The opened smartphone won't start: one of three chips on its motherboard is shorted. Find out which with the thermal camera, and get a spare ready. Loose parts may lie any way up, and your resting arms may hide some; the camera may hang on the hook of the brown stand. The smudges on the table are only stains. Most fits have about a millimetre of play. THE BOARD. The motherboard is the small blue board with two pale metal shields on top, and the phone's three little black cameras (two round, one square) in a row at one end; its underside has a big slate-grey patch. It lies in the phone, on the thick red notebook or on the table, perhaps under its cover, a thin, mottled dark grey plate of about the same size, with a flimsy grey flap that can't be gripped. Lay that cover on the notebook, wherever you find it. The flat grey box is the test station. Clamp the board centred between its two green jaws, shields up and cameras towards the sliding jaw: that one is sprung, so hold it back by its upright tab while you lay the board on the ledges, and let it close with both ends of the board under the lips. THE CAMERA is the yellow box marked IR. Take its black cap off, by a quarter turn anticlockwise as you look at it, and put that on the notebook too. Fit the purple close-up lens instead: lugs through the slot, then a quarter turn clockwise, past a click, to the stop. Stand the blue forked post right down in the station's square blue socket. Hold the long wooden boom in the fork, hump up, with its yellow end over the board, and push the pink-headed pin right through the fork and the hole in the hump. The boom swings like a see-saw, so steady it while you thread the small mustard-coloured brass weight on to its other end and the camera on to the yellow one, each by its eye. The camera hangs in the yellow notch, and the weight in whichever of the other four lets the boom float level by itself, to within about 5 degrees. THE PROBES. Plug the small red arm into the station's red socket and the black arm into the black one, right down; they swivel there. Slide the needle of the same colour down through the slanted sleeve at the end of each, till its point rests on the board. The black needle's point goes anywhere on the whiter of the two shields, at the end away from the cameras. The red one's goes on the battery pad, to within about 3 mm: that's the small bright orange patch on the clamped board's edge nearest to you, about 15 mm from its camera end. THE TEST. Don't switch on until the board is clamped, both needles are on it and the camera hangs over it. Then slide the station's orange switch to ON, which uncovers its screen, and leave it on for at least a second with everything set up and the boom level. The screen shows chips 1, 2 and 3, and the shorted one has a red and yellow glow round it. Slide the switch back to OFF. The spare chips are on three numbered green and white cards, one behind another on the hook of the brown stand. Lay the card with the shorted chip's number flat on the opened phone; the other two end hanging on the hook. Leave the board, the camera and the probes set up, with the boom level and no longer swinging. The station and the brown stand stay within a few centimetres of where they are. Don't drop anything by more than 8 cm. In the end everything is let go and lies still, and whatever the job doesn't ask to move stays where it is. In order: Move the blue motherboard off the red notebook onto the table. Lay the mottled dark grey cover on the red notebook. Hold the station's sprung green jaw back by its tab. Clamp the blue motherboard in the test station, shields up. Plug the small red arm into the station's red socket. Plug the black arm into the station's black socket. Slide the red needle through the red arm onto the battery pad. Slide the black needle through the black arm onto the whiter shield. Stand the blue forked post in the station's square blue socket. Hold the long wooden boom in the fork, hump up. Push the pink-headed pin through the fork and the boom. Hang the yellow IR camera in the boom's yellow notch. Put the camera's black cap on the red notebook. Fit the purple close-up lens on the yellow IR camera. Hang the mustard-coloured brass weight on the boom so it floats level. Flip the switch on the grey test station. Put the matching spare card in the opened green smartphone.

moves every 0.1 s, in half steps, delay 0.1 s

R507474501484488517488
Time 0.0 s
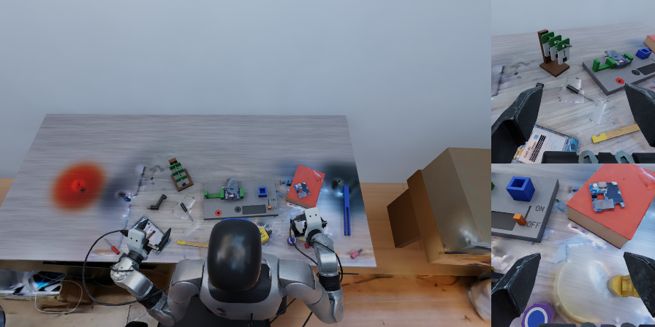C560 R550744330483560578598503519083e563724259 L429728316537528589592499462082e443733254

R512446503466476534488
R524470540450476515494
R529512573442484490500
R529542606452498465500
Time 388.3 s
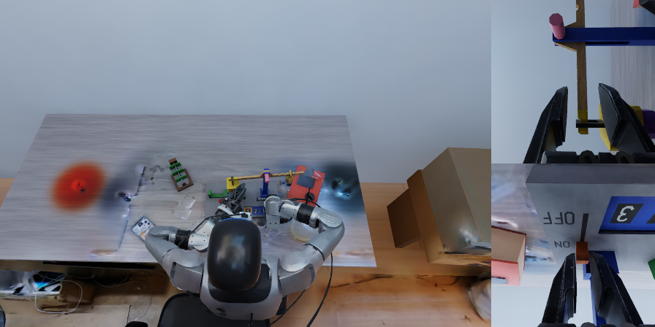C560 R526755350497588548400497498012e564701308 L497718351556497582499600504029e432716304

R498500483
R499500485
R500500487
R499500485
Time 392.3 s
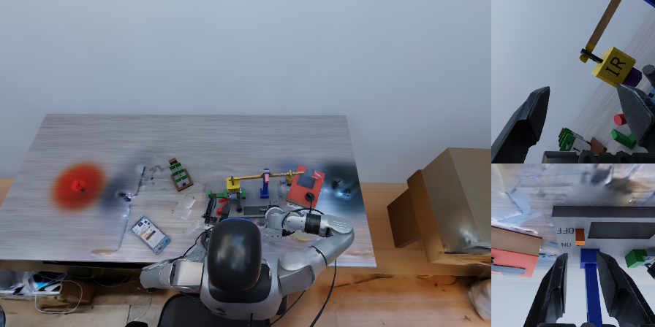C560 R526747336496588548400497498027e569698303 L473723341517478596556582509067e429727276

L419504512497468430500
L417516518495468429500
L416530529495468429500
Re498488505 L417540536495468429500
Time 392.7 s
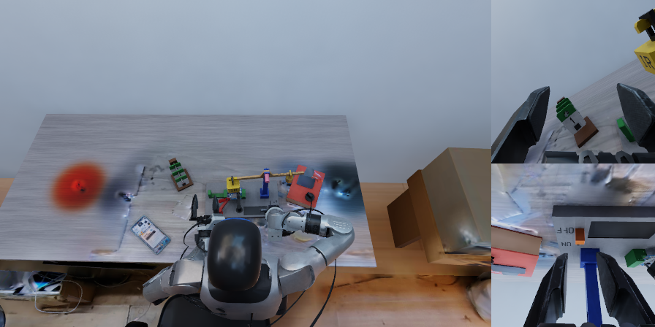C560 R526746336496588548400497498027e569698303 L460725344487478597581553523067e433731270

Re498488505 L418560546493468430500e549534496
L419572553493468430500e555536509
R500506496 L421588563494470432500
L425600565493470435500
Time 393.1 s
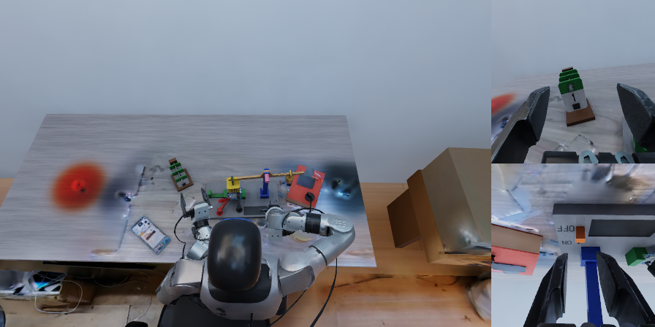C560 R526746337496587549400497498027e569697304 L450734352463490592590522539067e440736270

L451574541495482458500
L478540515495492480500
L500514500497500495500
L507506501
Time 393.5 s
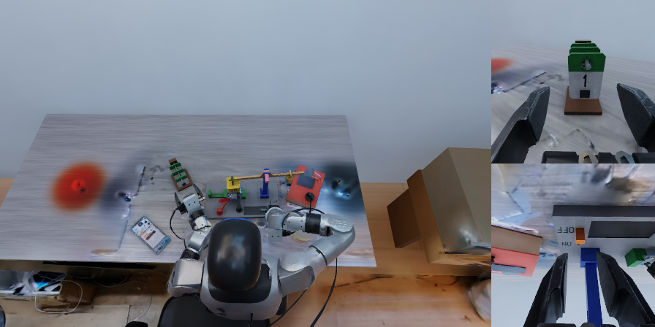C560 R526746336496588548400497498027e569697304 L442744359451501587587504549067e446738275

L509504500
L509504500
L509504500
L510504502
L509504500
L509504500
L509504500
L509504500
L509504500
L509504500
L509504500
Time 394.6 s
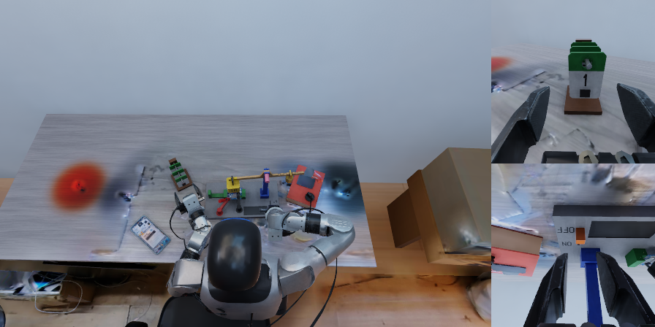C560 R526746336496588548400497498027e569697304 L442745359451501587587503549067e446738275

L506502499
L504502500
L504502500
L504502500
L504502500
L504502500
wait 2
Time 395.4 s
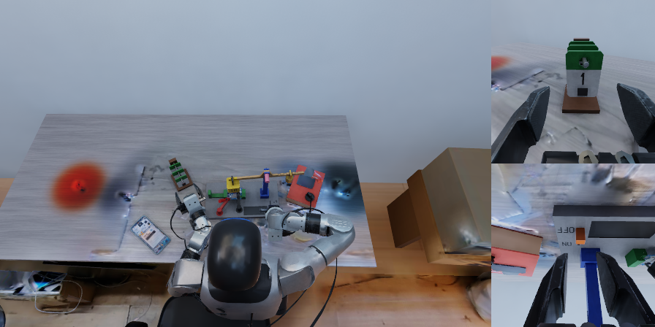C560 R526746336496588548400497498027e569697304 L443745359452502587587503548067e446738275

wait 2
L494500512
L489500523
L483500528
L479500526
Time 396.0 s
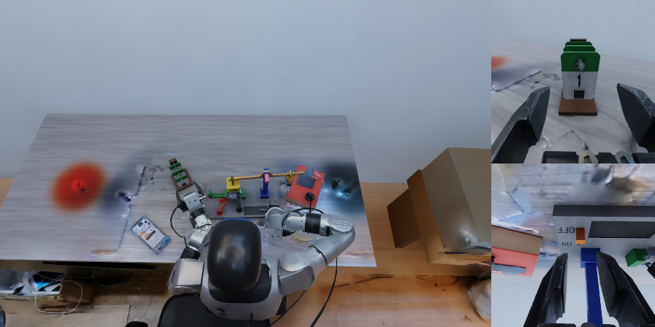C560 R526746336496588548400497498027e569697304 L443745361452502588588502547067e446738277

L481500520
L486500511
L487498511
L487496511
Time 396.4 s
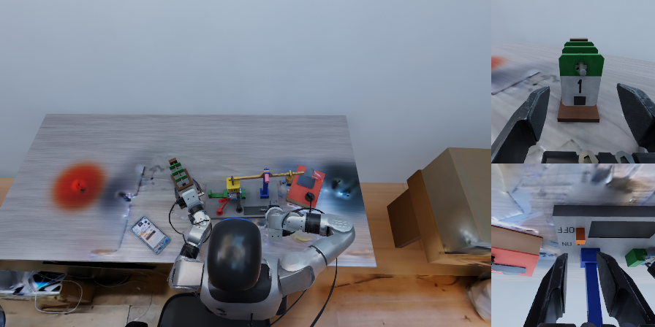C560 R526746336496588548400497498027e569697304 L441746365452503588588502548067e446738280

L486496513
L486496511
L486496513
L487496511
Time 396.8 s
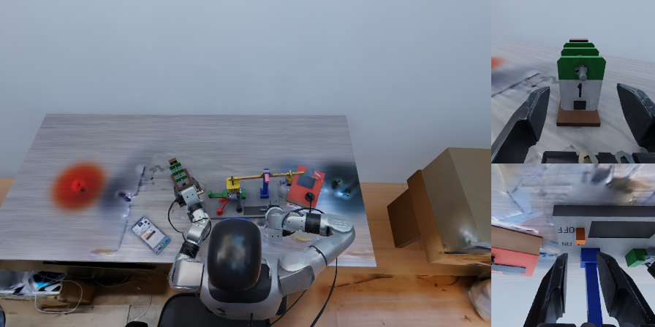C560 R526746336496588548400497498027e569697304 L440746366452503588588502548067e446738281

L488496508
L491494504
L492494502
L492494502
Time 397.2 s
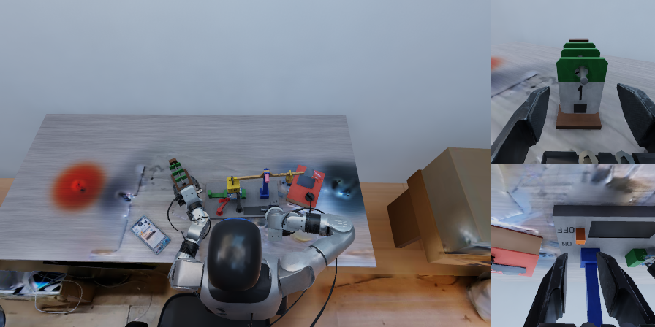C560 R526746336496588548400497498027e569697304 L440746367452503588588503548067e446738282

L492494502
L492494502503498501460
L492494502503498501460
L492494502503498501460
L495494503503498501460
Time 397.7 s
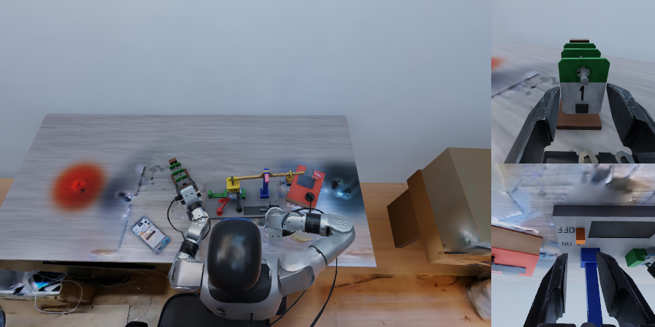C560 R526746336496588548400497498027e569697304 L439746367452503588588502548045e446738282

L495494503503500501460
L496494502501500502460
L496494502
L496496500
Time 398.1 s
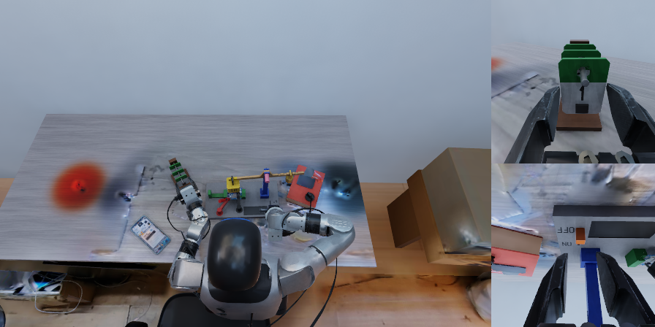C560 R526746336496588548400497498027e569697304 L439745368452503588588502548045e446738282

L496496500
L496496500
L496496500
L496496500
L496496500
L496496500
L496496500
L496496500
L496496500
hold
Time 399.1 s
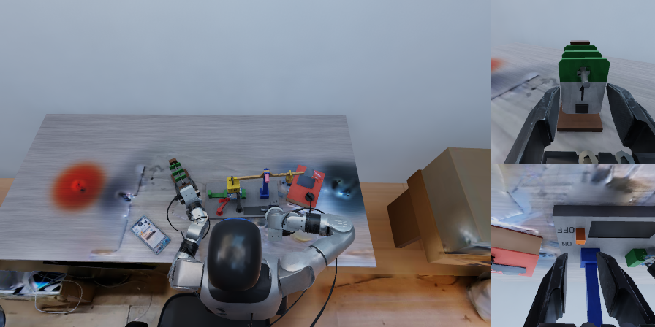C560 R526746336496588548400497498027e569697304 L439745368452502588588503548045e445738282

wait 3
L500502500
L503504501497500499490
L503504501
L503504501
hold
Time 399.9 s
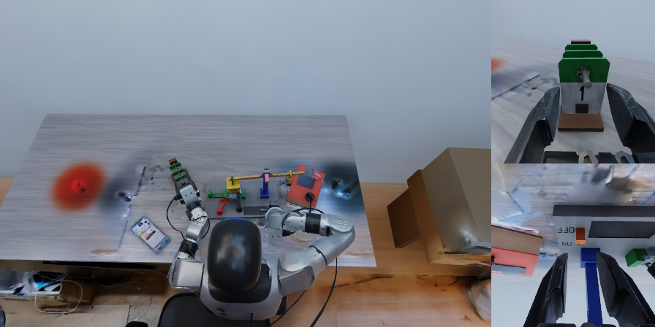C560 R526746336496588548400497498027e569697304 L439745368452503588588503548045e445738282

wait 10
L504500494
L509500487
L511498481
L512498479
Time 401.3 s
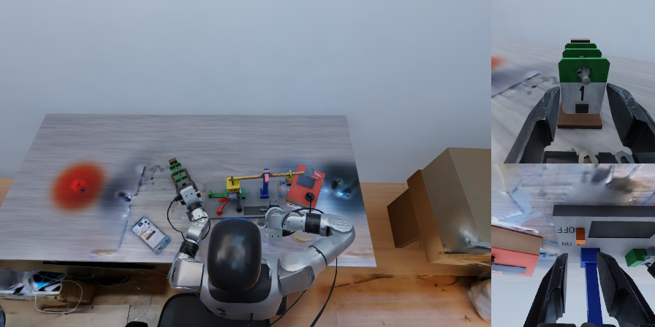C560 R526746336496588548400497498027e569697304 L440746366452504588588502548045e445738281

L512498479
L512498479
L510496484
L507494488
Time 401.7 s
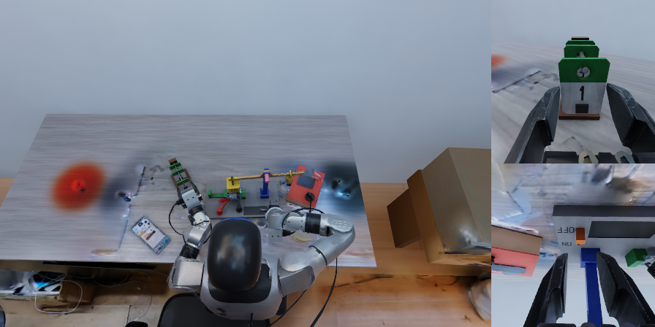C560 R526746336496588548400497498027e569697304 L441746363452504588588502548045e446738278

L506496490
L506496488
L504496489
L504496489
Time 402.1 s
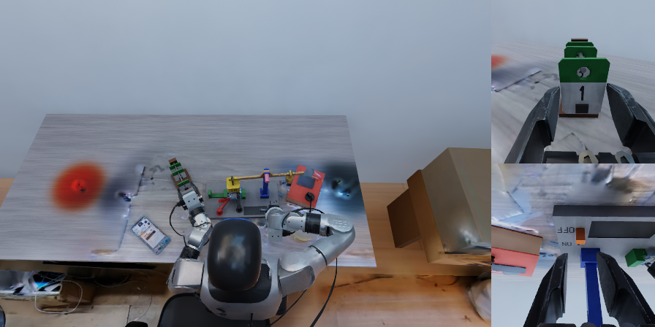C560 R526746336496588548400497498027e569697304 L442745361452503588588502548045e446738277

L505494491
L505494491
L506496488
L505498487
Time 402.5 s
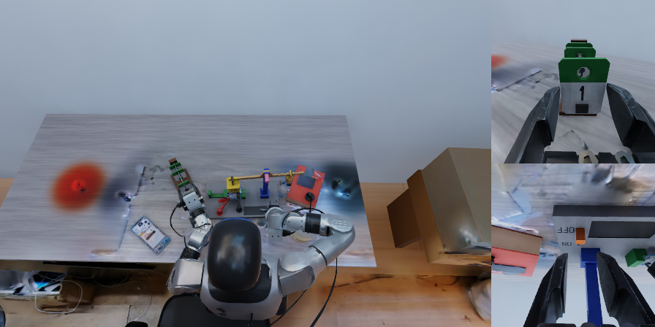C560 R526746336496588548400497498027e569697304 L443744360452504588588502548045e445738276

L505498487
L504498489
L504500494
L502500495
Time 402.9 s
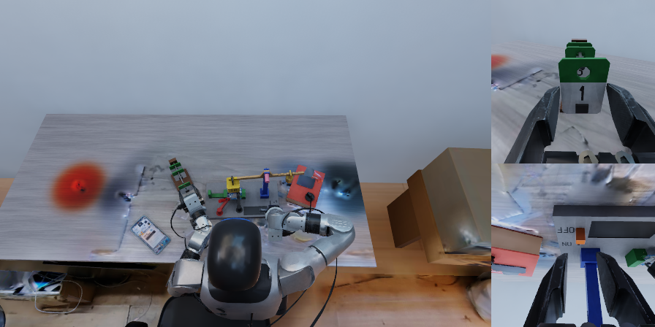C560 R526746336496588548400497498027e569697304 L444744359452503588588502548045e445738275

hold
hold
hold
hold
hold
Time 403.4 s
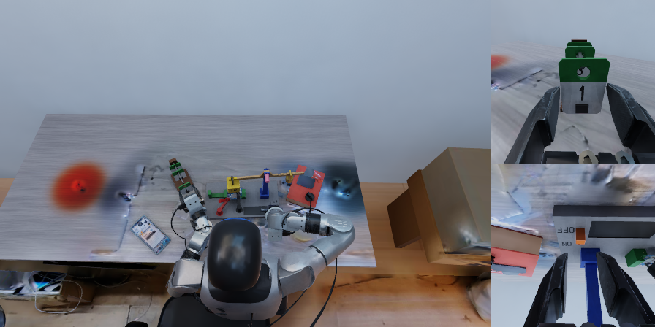C560 R526746336496588548400497498027e569697304 L444744358452503588588502548045e445738274

hold
hold
L505500491
L510498484
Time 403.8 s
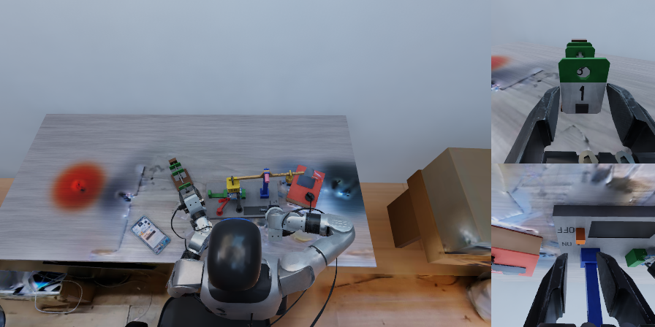C560 R526746336496588548400497498027e569697304 L444744358452503588588503548045e444737273

L497500475487524515490
L482502471476546529490
L469504468467560538490
L471502472468560535490
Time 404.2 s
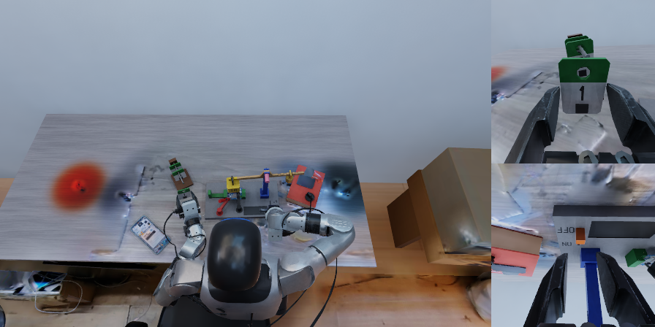C560 R526746336496588548400497498027e569697304 L441746351473509596594524525045e434729266

L466500472468558535490
L462496472471558536490
L457496472470556539490e457404481
L452494474471554541490e471416490
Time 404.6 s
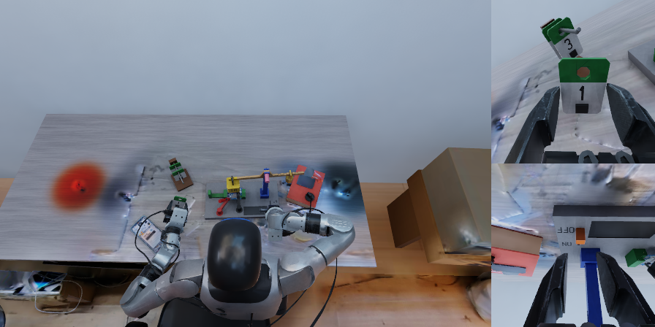C560 R526746336496588548400497498027e569697304 L434749342506530595585548479045e421712260

L448494474472554543490
L446492475473556546490
L444494476473556546490
L443496474472556547490
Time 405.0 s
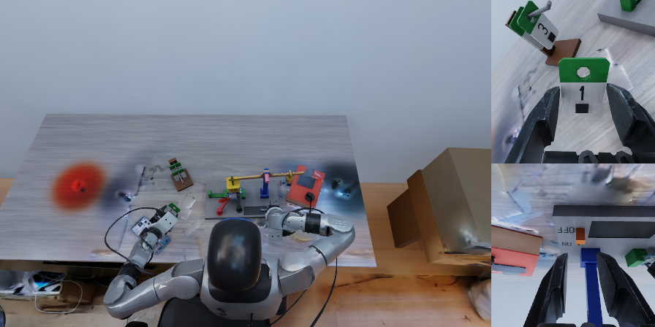C560 R526746336496588548400497498027e569697304 L427750336526551582561557445045e417700260

L442500472472556547490
L441502471470554548490
L440504472471554550490
L441510466468552549490
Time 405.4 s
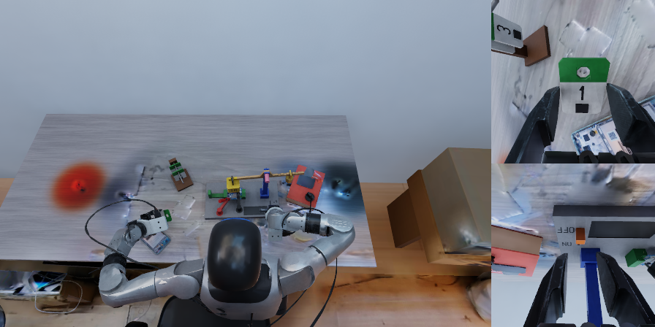C560 R526746336496588548400497498027e569697304 L417750331535576554512554416045e415693269

L441514464466552550490
L441518460464550551490
L439522456461550552490
L438528450459550553490
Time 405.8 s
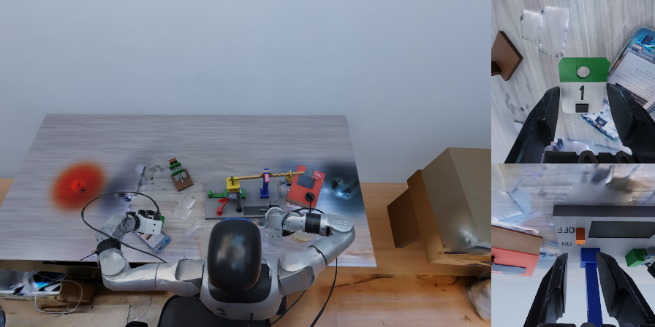C560 R526746336496588548400497498027e569697304 L410751328524593528466535412045e415693277

L441526451460550555490
L439526452461550557490
L456512468474530539490
L475502485489510519490
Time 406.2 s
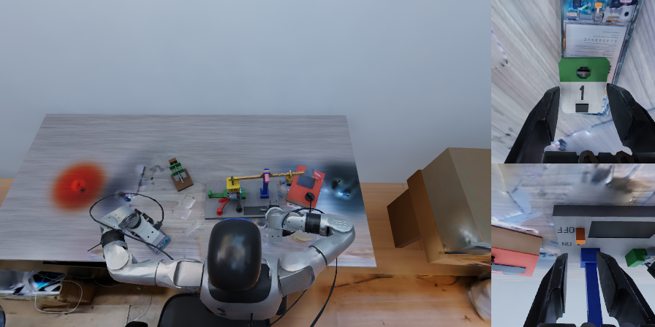C560 R526746336496588548400497498027e569697304 L403754323502600505437505423045e416696282

L486494494498498505490
L489488505503494501490
L489488505504494500490
L490488507504494500490
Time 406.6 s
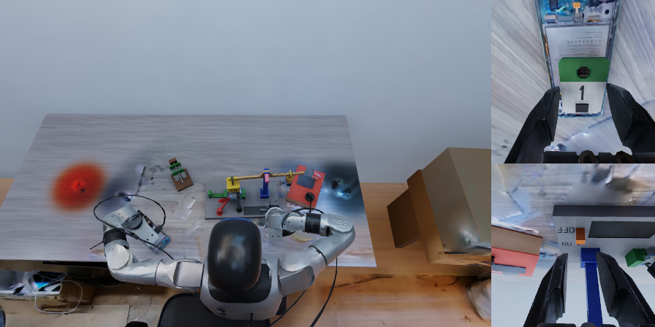C560 R526746336496588548400497498027e569697304 L402755322498600500433499426045e416697283

L492490506504494500490
L491488509504494500490
L492490506504494500490
L492490506504494500490
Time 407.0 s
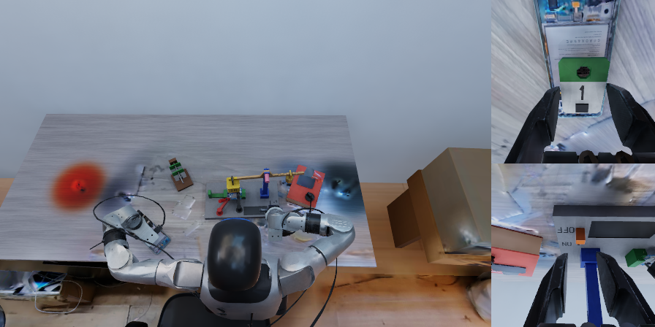C560 R526746336496588548400497498027e569697304 L402755322498600500433499426045e416697283

L492490506504494500490
L492488511504494500490
L491488509504494500490
L492488506504494500490
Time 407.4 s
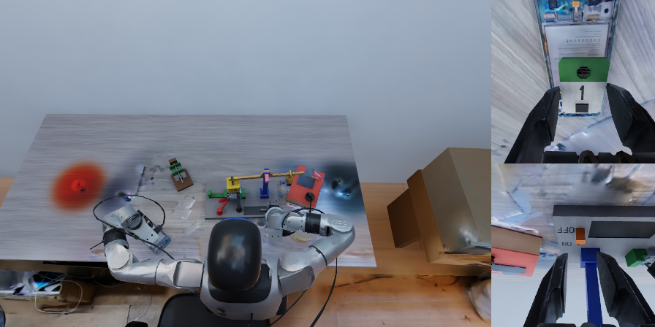C560 R526746336496588548400497498027e569697304 L402755322498600500433499426045e416697283

L493490503504494500490
L493488508504494500490
L493486512506494499490
L492486511506494499490
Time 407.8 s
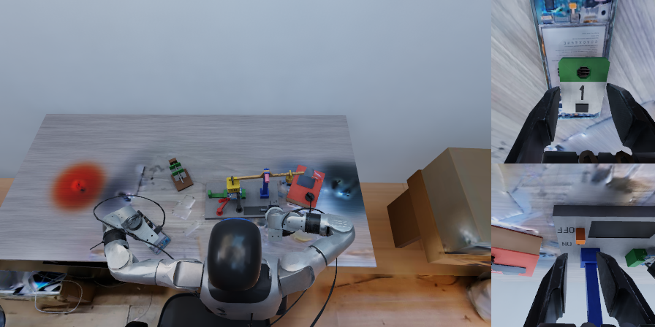C560 R526746336496588548400497498027e569697304 L402755321497600500433498426045e416697283

L494490505504494500490
L495490507504494500490
L494488510506494499490
L492486511506494499490
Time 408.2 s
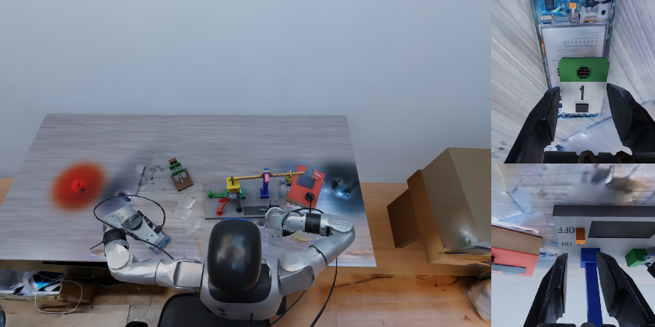C560 R526746336496588548400497498027e569697304 L402755321497600499433497426045e416697283

L492486511506494499490
L492486511506494499490
L493488508506494499490
L493488508506494499490
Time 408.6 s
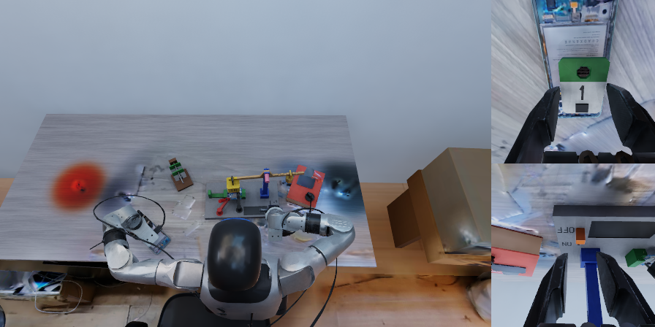C560 R526746336496588548400497498027e569697304 L402755321498600499433498426045e416697283

L492488511504494500490
L491486513507494501490
L491488509504494500490
L491490504504494500490
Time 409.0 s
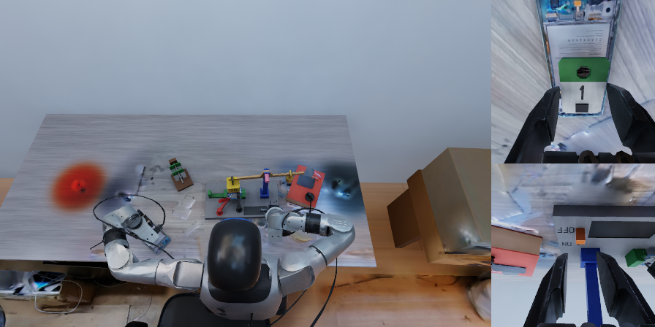C560 R526746336496588548400497498027e569697304 L402755322498600500433499426045e416697283

L493488508504494500490
L493498508504494500490
L493504512506494499490
L492508511504494500490
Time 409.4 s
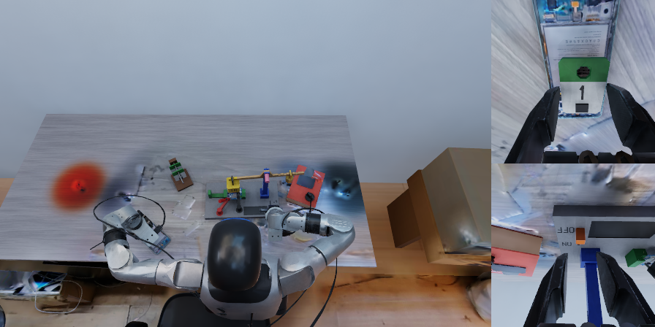C560 R526746336496588548400497498027e569697304 L402756322498600500433499426045e416697283

L491502509504494500490
L491500509504494500490
L491500509504494500490
L493502508504494500490
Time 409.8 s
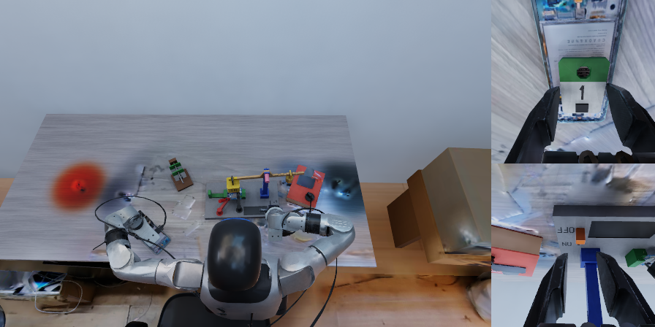C560 R526746336496588548400497498027e569697304 L402758322498600500433499426045e416699284

L493502508504494500490
L494502510504492500490
L493500508504492500490
L492498506504492500490
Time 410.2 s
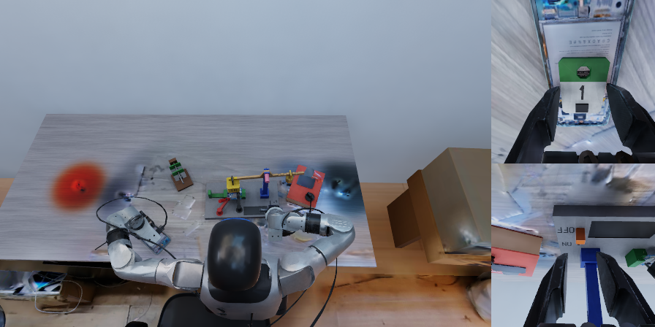C560 R526746336496588548400497498027e569697304 L402760323497600501433499426045e417700284

L494496505504494498490
L494496505504492498490
L494496505504494498490
L495496504504494498490
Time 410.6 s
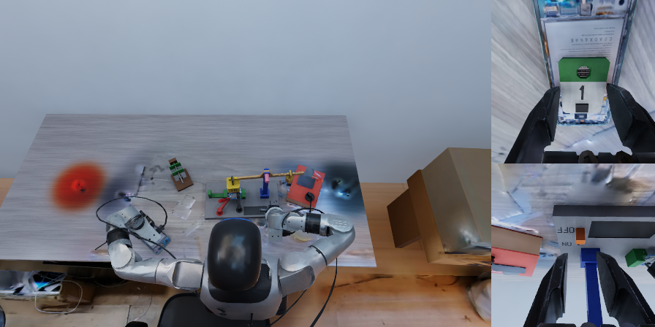C560 R526746336496588548400497498027e569697304 L402760323498600501433499426045e417700284

L495496503504494498490
L495496503504492498490
L493496503504492498490
L493496503502492499490
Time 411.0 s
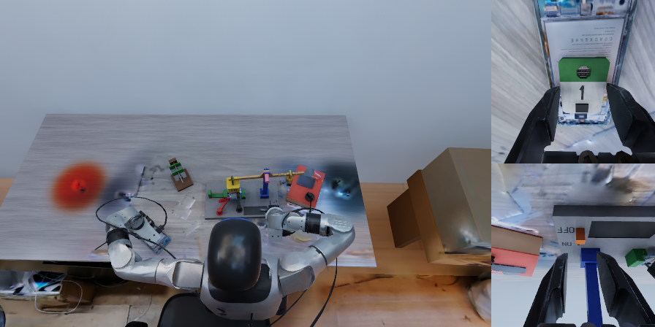C560 R526746336496588548400497498027e569697304 L402760323498600502433500426045e417700284

L493496503502494499516
L495496503502494499516
L495496503504494498514
L497496504504494498500
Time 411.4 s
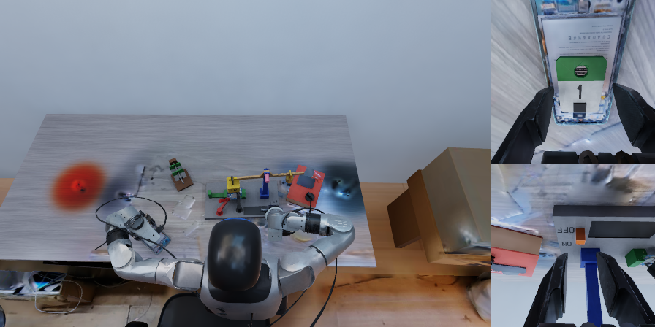C560 R526746336496588548400497498027e569697304 L401760323497600501433499426059e417700284

L498496505504494498500
L498496505504494498500
L497498504504494498500
L497498504504494498500
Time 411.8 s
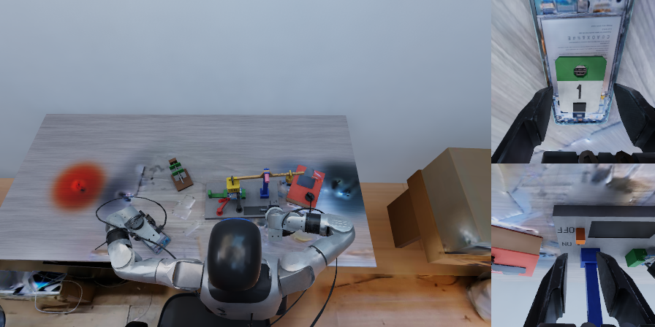C560 R526746336496588548400497498027e569697304 L401760323496600501433498426060e417700284

L497496504503494496500
L497496504503494496500
L497498504503494496500
L497496504504494498500
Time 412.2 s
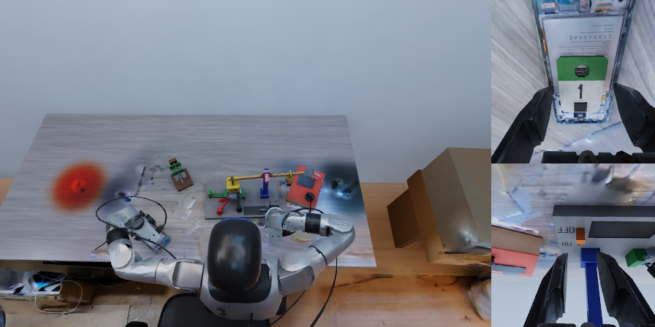C560 R526746336496588548400497498027e569697304 L402760323497600501433499426060e417700284

L497496504504494498500
L495496503504494498500
L496496502502494499500
L495496503502494499500
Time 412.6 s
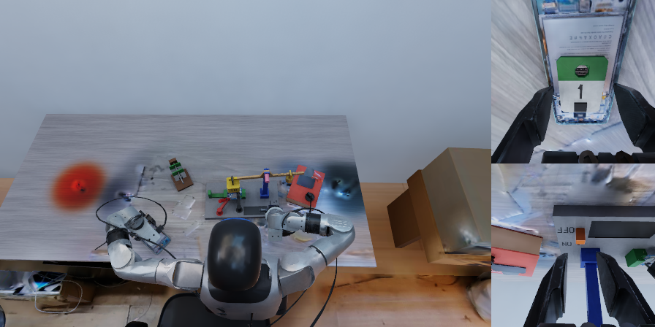C560 R526746336496588548400497498027e569696304 L402760323497600502433499426060e417700284

R500486491 L496476502502494499500
R499474485 L496456502503494496500
R498464479 L500440504505494496500
R498464477 L501434511506494495500
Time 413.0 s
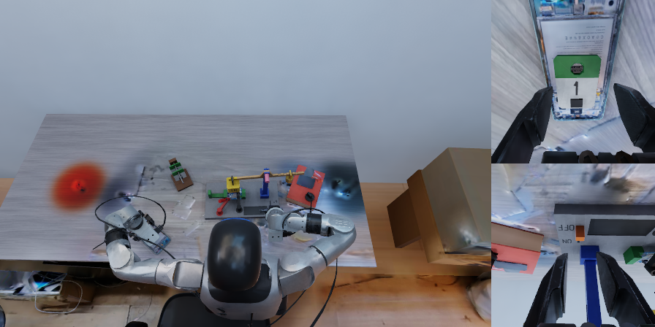C560 R526744335496587548400497497027e570695303 L401756322496600500433497425060e416698283

R499464476 L503434510507494497500
R499464476 L503434510507494497500
R501476484 L500452509505494497500
R500490491 L502472513506496495500
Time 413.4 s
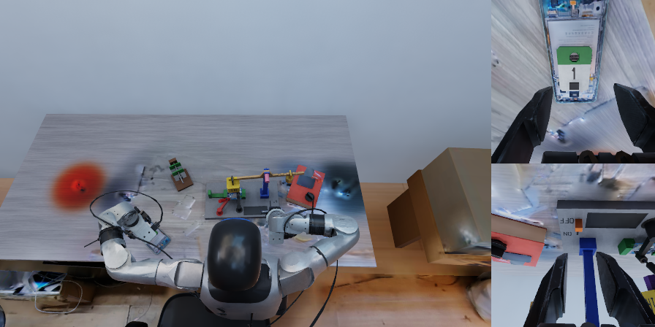C560 R526737331496587549400497497027e571692302 L401746322496600500434497425060e416692283

R500498496 L500484509505496496500
L497488508505494497500
L497488508505494497500
L498488510507494497500
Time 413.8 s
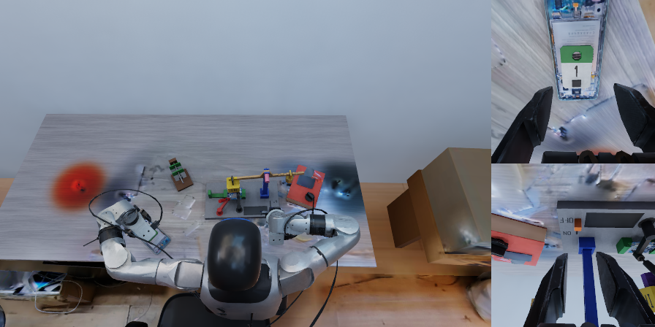C560 R526737331496587548400496497027e571691302 L402746322497600500433497426060e416692283

L496488511508494498500
L496488511508494498500
L494486512506494499500
L492484511506494499500
